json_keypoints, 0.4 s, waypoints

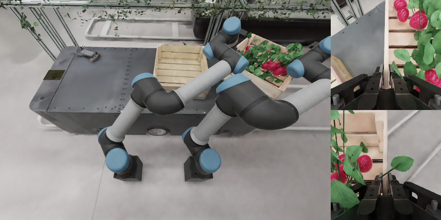R 487 -797 248, 38 -38 -84, -70 -71 1, 8. L 625 -413 251, 41 -40 -82, -70 -72 0, 9. Camera -151 9 832, 51 -2 -86, 0 -100 2
{"right": {"points": [441.2, -751.3, 348.9, 497.2, -786.9, 247.8, 477.2, -807.2, 248.0]}, "left": {"points": [575.0, -365.8, 349.7, 614.6, -423.7, 251.3, 634.5, -403.1, 251.4]}}

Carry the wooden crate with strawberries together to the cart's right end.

{"right": {"points": [442.5, -753.9, 314.9, 495.7, -792.3, 213.9, 481.8, -806.6, 214.0]}, "left": {"points": [574.4, -367.0, 315.1, 616.6, -422.2, 216.7, 630.7, -407.9, 216.8]}}
